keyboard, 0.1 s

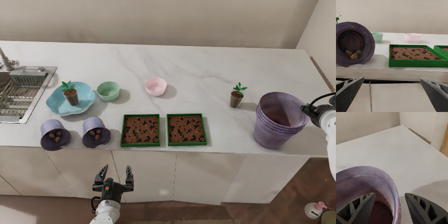R 556 639 597, 21 55 81, 92 16 -35, 39. L -186 836 454, 0 16 99, 100 -1 0, 76. Camera 877, 1 74 67, 100 -2 0

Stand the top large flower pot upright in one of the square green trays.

R> d1 f7 w2 x1
